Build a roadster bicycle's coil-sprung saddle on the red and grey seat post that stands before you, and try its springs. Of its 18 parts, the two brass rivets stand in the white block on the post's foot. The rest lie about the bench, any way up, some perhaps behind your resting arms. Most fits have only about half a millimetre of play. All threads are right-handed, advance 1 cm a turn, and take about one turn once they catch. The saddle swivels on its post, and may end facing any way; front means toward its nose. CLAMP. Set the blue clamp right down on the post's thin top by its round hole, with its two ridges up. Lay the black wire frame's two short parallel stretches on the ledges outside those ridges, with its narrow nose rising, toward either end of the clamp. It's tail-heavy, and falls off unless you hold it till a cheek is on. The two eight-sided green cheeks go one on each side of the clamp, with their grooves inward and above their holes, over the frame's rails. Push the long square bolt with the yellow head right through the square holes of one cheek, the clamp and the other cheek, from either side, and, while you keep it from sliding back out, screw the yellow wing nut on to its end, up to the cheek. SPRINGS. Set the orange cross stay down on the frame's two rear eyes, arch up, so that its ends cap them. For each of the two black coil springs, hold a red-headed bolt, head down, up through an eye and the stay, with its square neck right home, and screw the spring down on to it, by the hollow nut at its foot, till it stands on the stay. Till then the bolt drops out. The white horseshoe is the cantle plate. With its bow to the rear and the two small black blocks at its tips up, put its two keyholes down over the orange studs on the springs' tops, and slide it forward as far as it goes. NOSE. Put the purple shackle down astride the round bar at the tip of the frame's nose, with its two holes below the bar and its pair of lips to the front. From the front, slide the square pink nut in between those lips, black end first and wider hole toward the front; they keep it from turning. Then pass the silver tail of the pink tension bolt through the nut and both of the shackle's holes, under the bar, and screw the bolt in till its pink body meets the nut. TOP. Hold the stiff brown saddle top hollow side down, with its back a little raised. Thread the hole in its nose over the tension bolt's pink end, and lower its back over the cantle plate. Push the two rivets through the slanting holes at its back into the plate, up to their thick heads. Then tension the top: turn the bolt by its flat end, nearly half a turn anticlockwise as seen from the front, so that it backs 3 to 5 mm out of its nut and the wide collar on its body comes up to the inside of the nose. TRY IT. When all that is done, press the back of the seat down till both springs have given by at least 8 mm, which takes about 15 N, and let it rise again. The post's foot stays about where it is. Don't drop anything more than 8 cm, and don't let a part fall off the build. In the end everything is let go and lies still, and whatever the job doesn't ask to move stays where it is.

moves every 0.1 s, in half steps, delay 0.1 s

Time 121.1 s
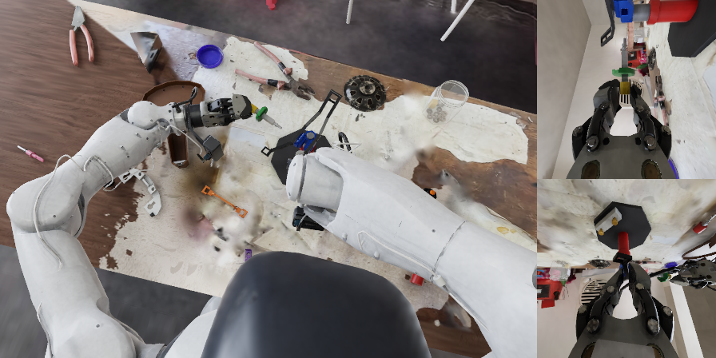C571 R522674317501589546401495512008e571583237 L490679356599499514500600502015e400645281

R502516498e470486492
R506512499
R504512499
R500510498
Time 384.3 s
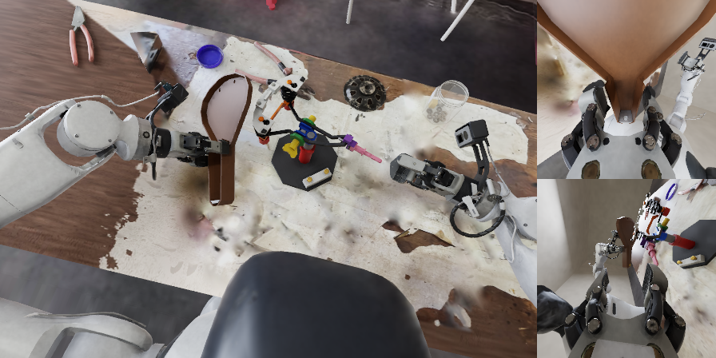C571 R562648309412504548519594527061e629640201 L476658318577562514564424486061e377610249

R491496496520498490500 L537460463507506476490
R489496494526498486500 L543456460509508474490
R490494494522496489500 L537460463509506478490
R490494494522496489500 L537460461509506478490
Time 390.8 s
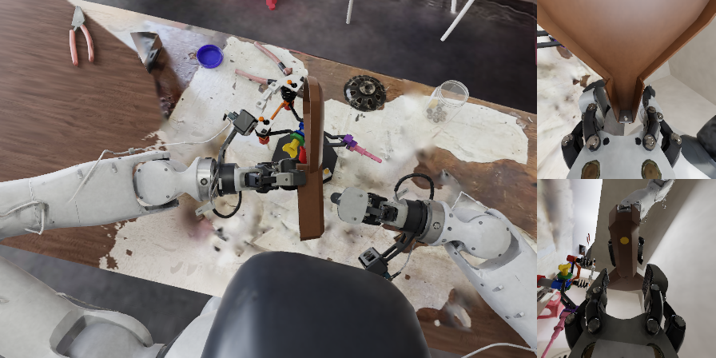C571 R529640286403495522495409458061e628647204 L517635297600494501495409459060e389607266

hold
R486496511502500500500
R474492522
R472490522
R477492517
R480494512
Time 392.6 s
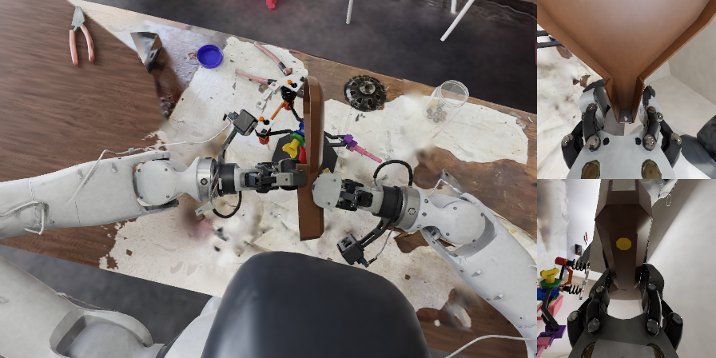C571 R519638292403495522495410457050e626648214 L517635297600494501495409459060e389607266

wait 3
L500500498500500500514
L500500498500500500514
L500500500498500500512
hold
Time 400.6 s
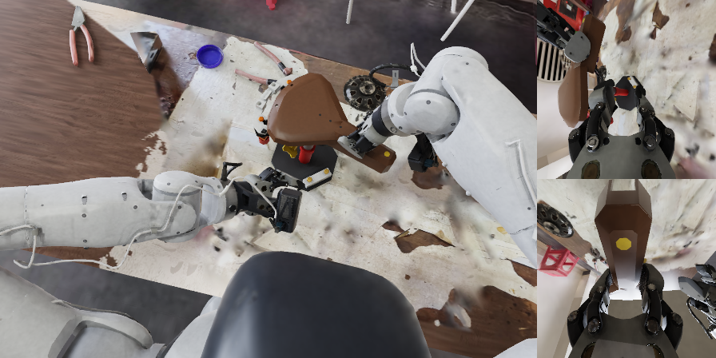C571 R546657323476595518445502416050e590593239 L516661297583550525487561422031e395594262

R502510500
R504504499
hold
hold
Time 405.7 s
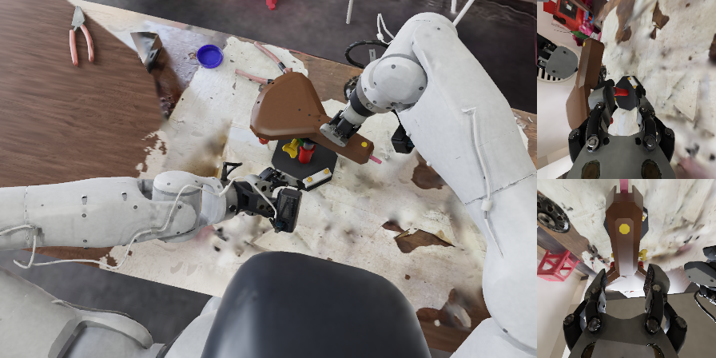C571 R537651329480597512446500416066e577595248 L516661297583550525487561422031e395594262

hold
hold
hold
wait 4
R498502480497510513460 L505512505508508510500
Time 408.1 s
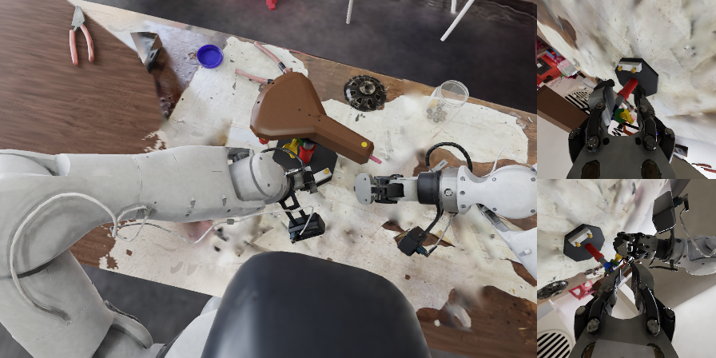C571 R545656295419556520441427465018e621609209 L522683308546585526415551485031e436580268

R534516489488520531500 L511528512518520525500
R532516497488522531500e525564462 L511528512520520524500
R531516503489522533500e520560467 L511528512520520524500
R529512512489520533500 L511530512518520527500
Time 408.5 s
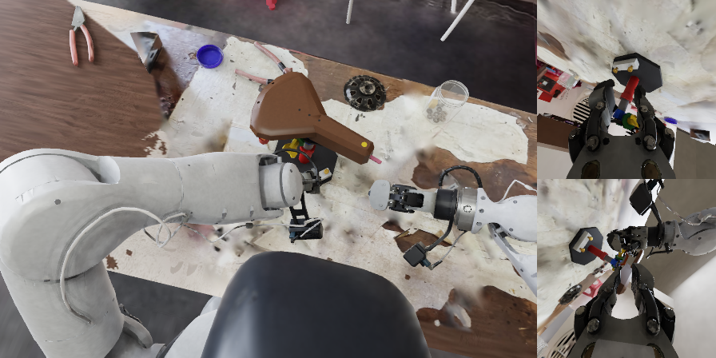C571 R552659294413538530455413480018e626620201 L523688311535588533407535504031e448580267

R529514520488520531500 L511530512518520527500
R529512533488522529500 L511530512518520525500
R529512539486522530500 L509530512518520525500
R524512538488520529500 L509526512517518523500
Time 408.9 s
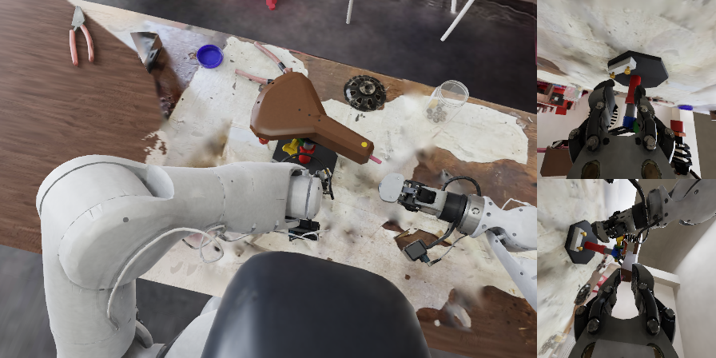C571 R558660300411520541474404492018e628626199 L525694314523588541404515522031e460582266

R519512533491516522500 L508524509514514519500
R514510526492512518500 L506520507512512516500e519520512
R507506515496506509500 L503512503506506509500e498518521
R506506511495506507500 L505506497
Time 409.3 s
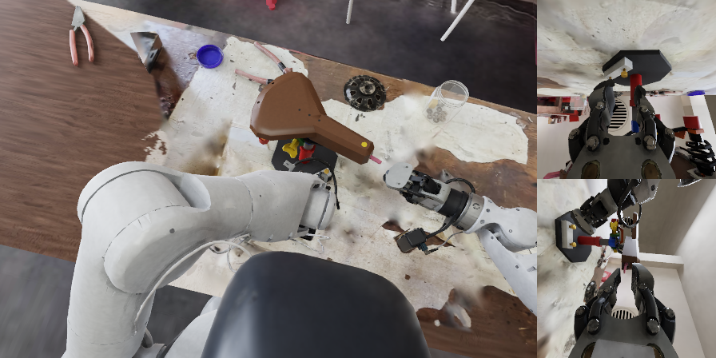C571 R562661306414509550489401500018e628628202 L526697316516586548405499532031e467584265

R507502515496506509500 L504502499
R507504513498506509500
R506504511498506509500
R506504511496504509500 Le483508518
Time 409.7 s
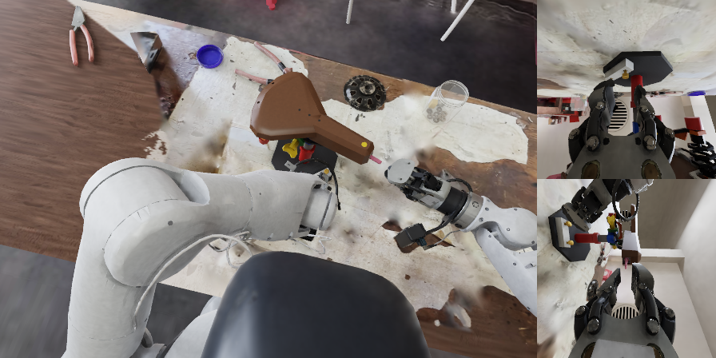C571 R563661309416505553495400503018e628628203 L527698316516587548405499532031e467586267

R504504511497504507500 Le482508520
R504504509497504507500 L501502496
R503502505497504505500
hold
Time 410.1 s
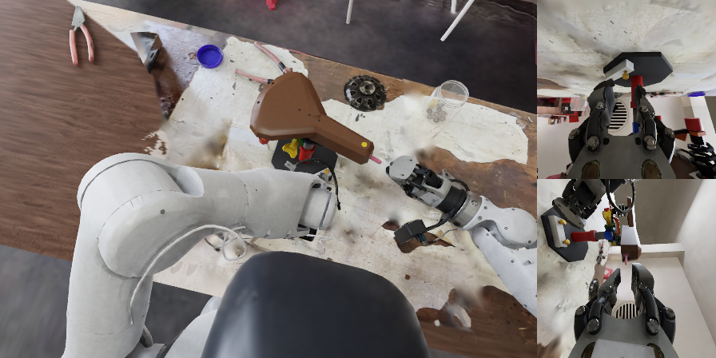C571 R564662311417502556501400505018e628629204 L527698316516587547405500532031e465587269

hold
hold
hold
hold
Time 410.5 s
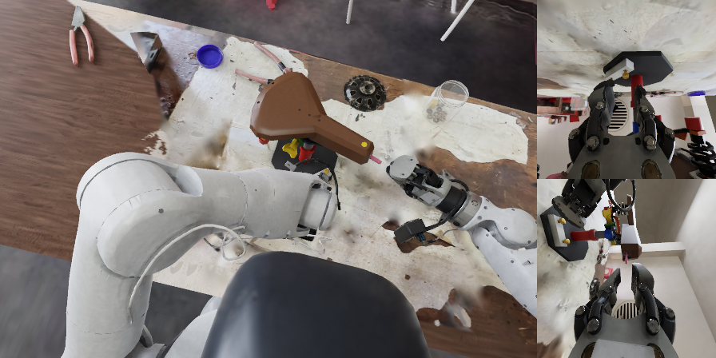C571 R565662311418502557501400505018e628629204 L527698316516586548405500532031e465587269

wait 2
L501514506
L502526510502500500500
L502528510
L502524508
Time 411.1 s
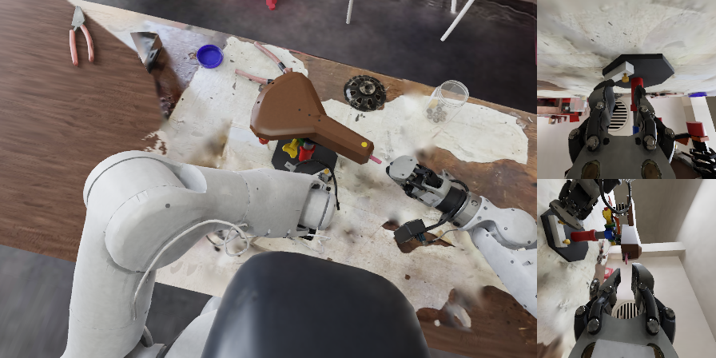C571 R564662311418502556501400505018e628629204 L527701317516586548405500532031e465589271

L504516507e496518519
L504514507e492518520
L503512505
L503510505
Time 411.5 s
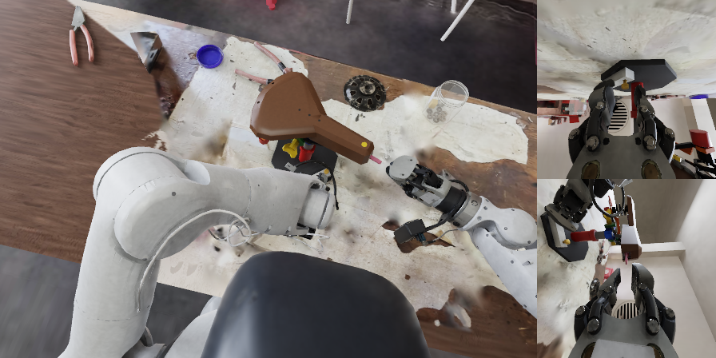C571 R564662311417502556501400505018e628629204 L527704318516586548405499532031e466592274

L502510508
L502510508
L501508506
L503504503502500500469e494508510
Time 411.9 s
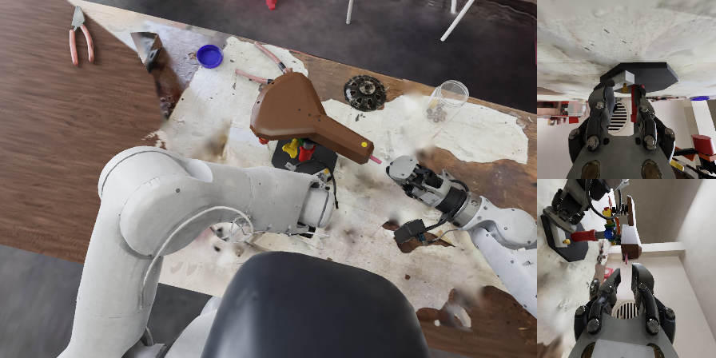C571 R564662311417502556501400505018e628629204 L527706319516586548405499532031e466594275

L503502503502500500469e493506508
L502502500500500498482
L500500500498500498489
L500500500498500500489
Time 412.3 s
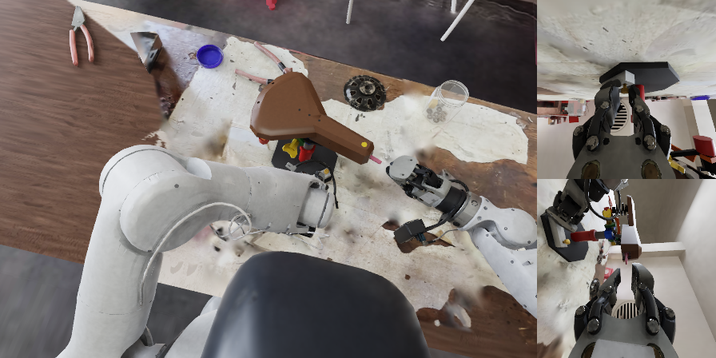C571 R564662311417502556501400505018e628629204 L528706319516586549405500532012e465595276

L500500500500500500489
hold
hold
hold
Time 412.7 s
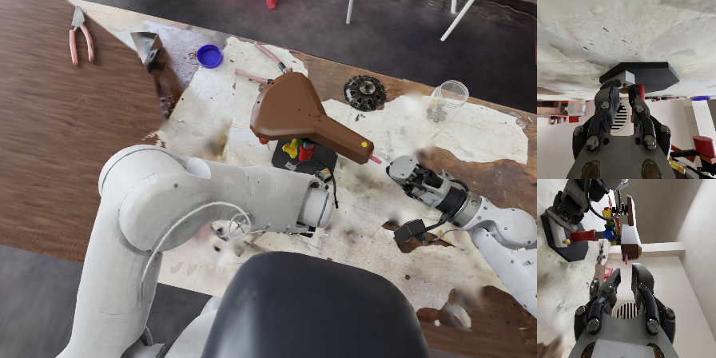C571 R564662311417502556501400505018e628629204 L528706319516586549405500532012e465595276

hold
R500500500473500518500 L500488500
R500500500446500536500 L500474500
R500498500441500541500 L500460498
R500498502441502541500 L499456494500500498490
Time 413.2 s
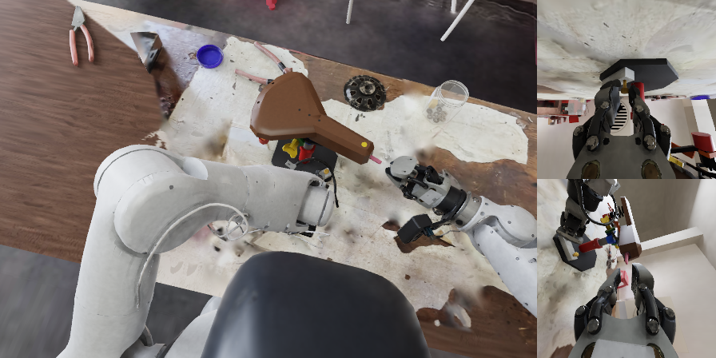C571 R564662311417502556518407531018e628629204 L527704319516586548405500532012e464593275

R500500502448502536500 L494444483497500497490
R500500500457500528500 L491434475495500495490
R500502500461500527500e501510496 L492428473494500493490
R502500502459502527500e503512495 L491426486496500493490
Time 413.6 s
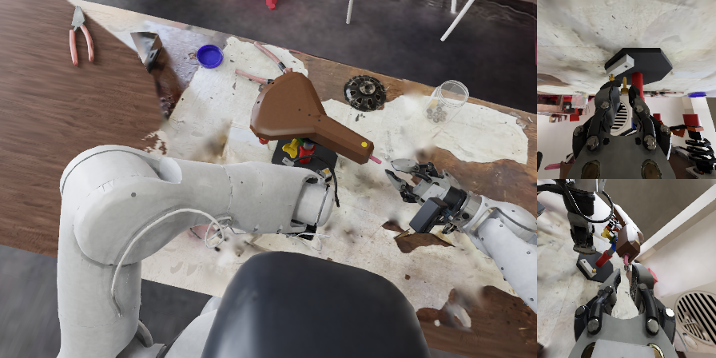C571 R564661311417502556539431561018e628629204 L526693315518587545405503532012e458586271

R504502501457502528500 L491424498496500493490e462458465
R502500502461502527500 L493422506494498493490e466462464
R503500503461502527500 L493422514496498493490
R500502502459502527500 L494420522496498493490
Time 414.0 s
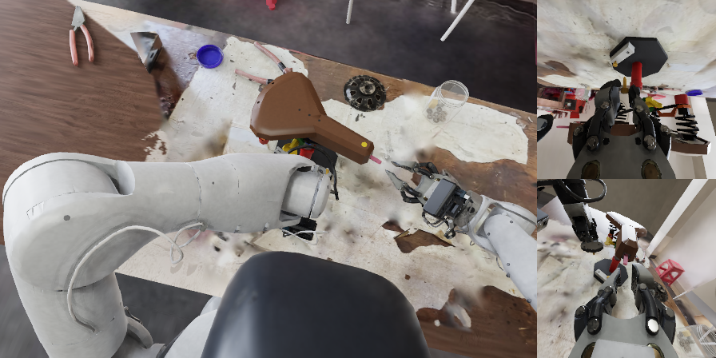C571 R565661311417502556551463577018e628630204 L524679313522589540406509532012e450578265

R502502502460502525500 L494422522496498493490
R500502500461500527500 L494422522496498493490
R500502500459500527500 L494422520496498493490
R502504502458502525500e500500502 L494422522496498491490
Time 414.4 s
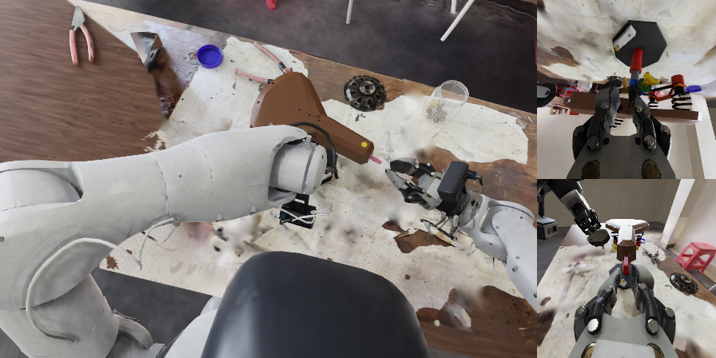C571 R564661311417502555555499583018e628629205 L523665316526590536406515531012e443575261

R503502503458502525500e500500500 L494422522496498491490
R502500502459502527500 L493422524496498493490
R502504502461502527500 L494422522496498493490
R502504500459500527500 L489426533496498491490
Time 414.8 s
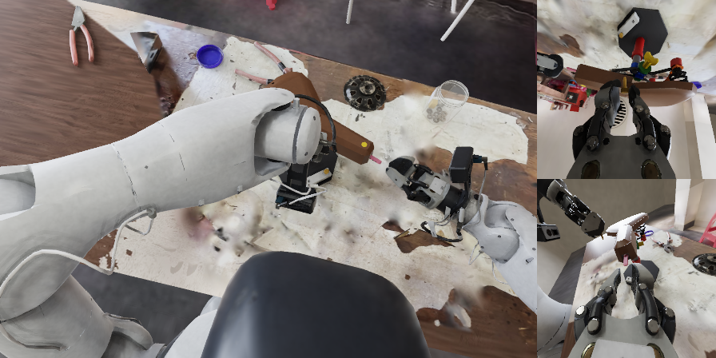C571 R565661312417502556553535577018e627627205 L521651319530590532407521530012e439573259

R502504502457500528500 L485432542494498491490
R502502502460502525500e500498502 L480438547494498491490e496500501
R502504502460502525500e503510495 L477458556494498491490
R500500500459500527500 L469472566494496493490
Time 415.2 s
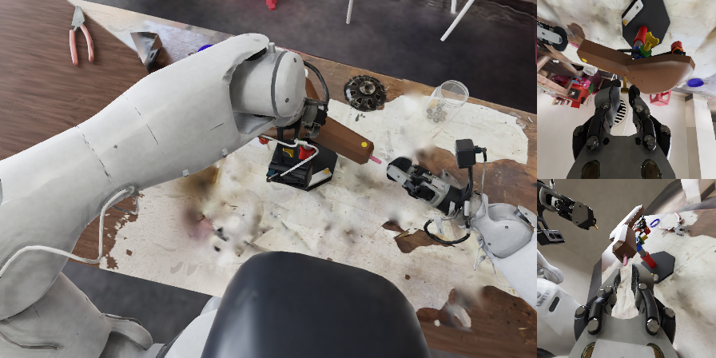C571 R565661312417502555543567561018e627625207 L518638326535590527408527529012e437573259

R500504500459500527500 L467482566492496493490
R502504502458502525500e503514495 L468490568494496493490
R502504502458502525500e506522490 L468498570494498493490
R502498502461502529500 L466502569492498493490
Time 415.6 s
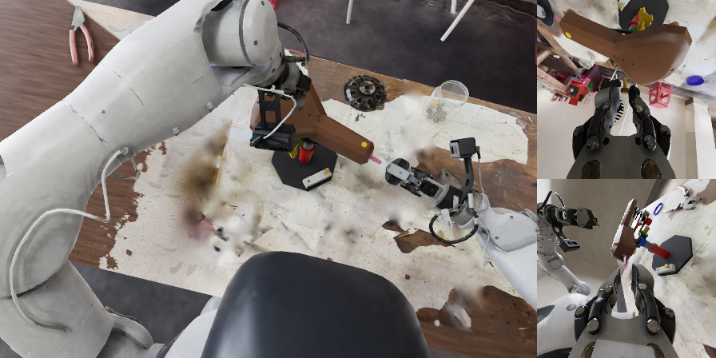C571 R565662312417503555527589536018e627626207 L512635339539589523409533527012e437577265

R502502500459502529500 L466506571492496493490
R502504502457502528500 L466512571494496491490
R502502500459500527500 L468516568494498493490
R500500500479500515500 L468528562492498493490
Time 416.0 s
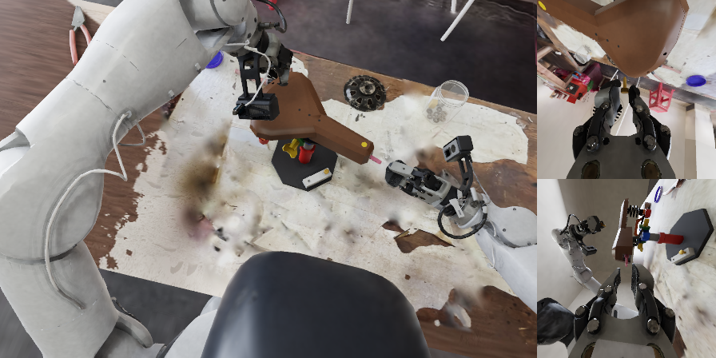C571 R565662312417502555507600506018e627627206 L506636352543588518411539525012e438584273

L474536553494496493490
L480540541495498495490
L484530532495498497490
L491518522
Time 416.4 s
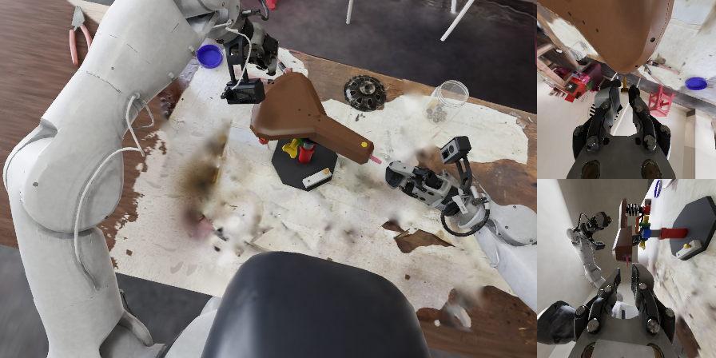C571 R565662312417502555503600501018e627627206 L501642361547587515412543522012e439592280

L498518511
L501520506500500498490
L500524502
L500520502
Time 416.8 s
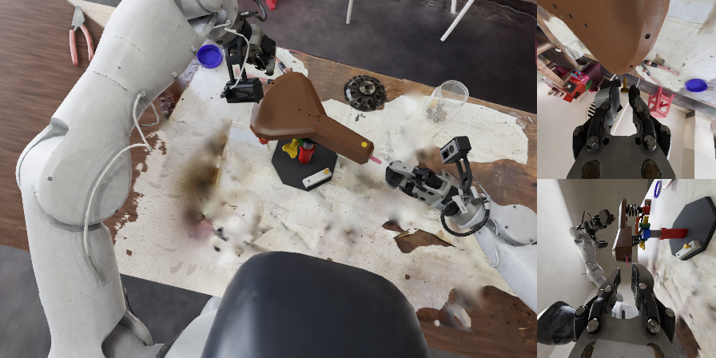C571 R565662312417502555503600501018e627627206 L501646363547587515413544522012e440595282

L502516502
L500514502498500498490
L500514502
L501512504
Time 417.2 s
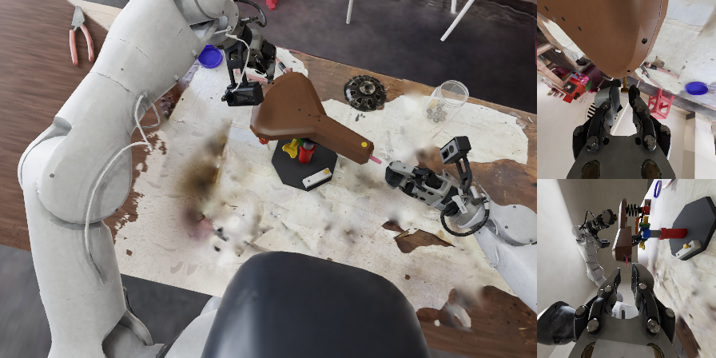C571 R565662312417502555503600501018e627627206 L501650363547587514413544521012e440596283

L501508504
L500504502
hold
hold
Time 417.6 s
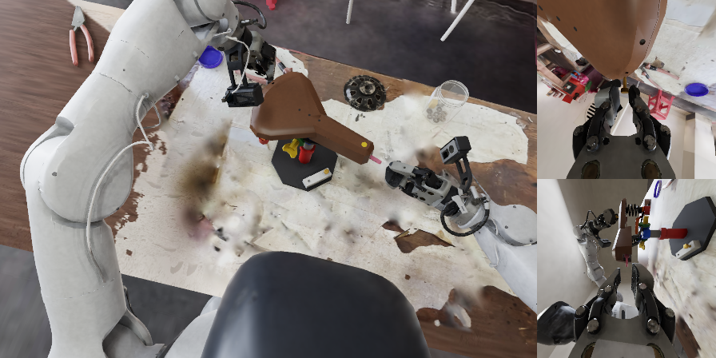C571 R565662312417502555503600501018e627627206 L501651364547587514413544521012e439596283

hold
L500506500503496495490
L498510500507494494490
L495508497509494494490
L499502496505496497490
L499498496
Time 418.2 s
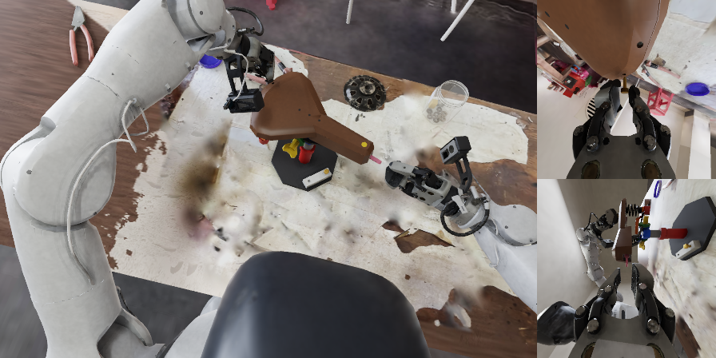C571 R565662312417502555503600501018e627627206 L500653364550584519414546520012e435594281

L502496500
L500496500
L500496500
L500496502
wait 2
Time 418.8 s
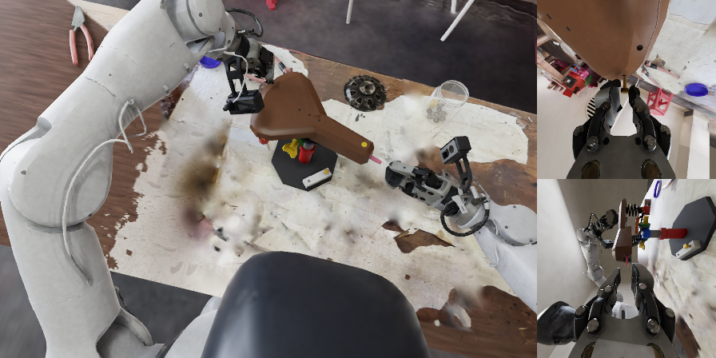C571 R565662312417502555503600501018e627627206 L500653364550584520414546520012e434594281

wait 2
L503504497
L505508495
L505510493
L505508495
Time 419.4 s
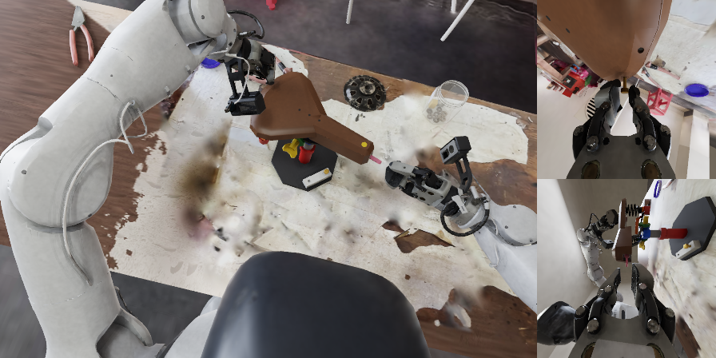C571 R565662312417502555503600501018e627627206 L501654363550584520414546520012e434594281

L503508495
L505510495
L503510495
L503510495
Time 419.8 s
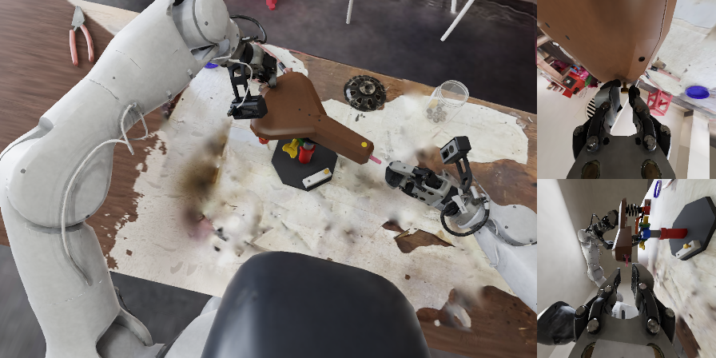C571 R565662312417502555503600501018e627627206 L502656362550584520414546520012e434594281

L505510495
L505510495
L503506495
L501506494
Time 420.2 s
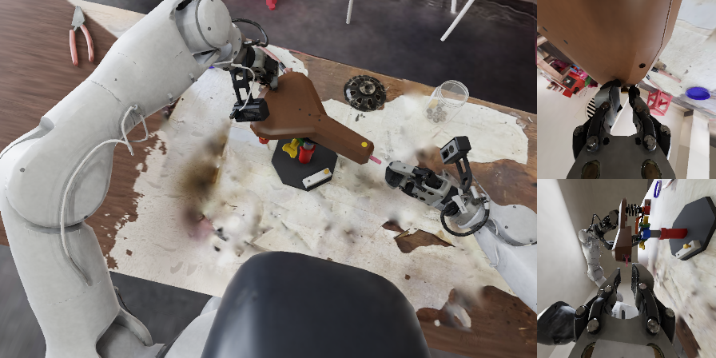C571 R565662312417502555503600501018e627627206 L503657362550584521414546520012e434594281

L501504496
L501504496
L501506496
L501506496
L501504496
L500500500
hold
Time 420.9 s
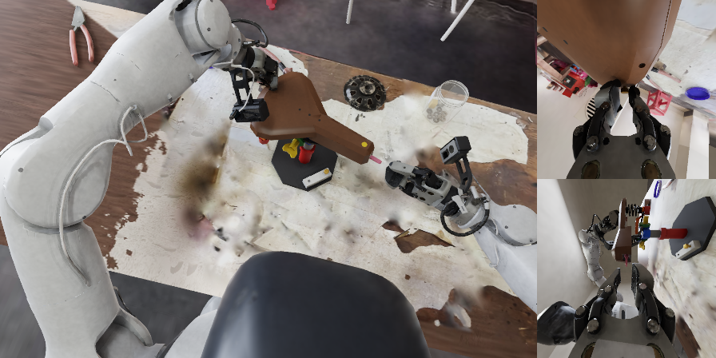C571 R565662312417502555503600501018e627627206 L503657362550584520414546520012e433594281

hold
hold
hold
L500500500502500500514
L500500500502500500508
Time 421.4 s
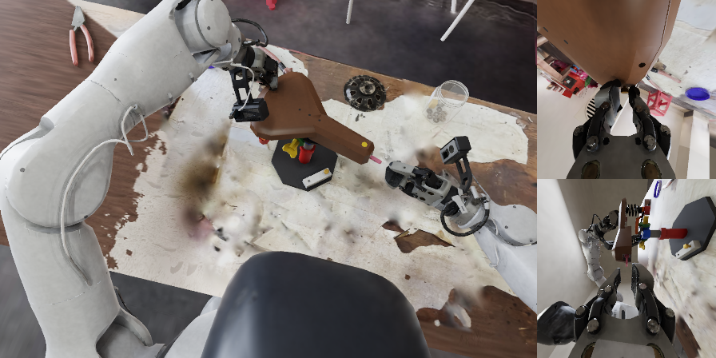C571 R565662312417502555503600501018e627627206 L503657362550584520414546520013e434594281

L500500498500500500505
hold
hold
hold
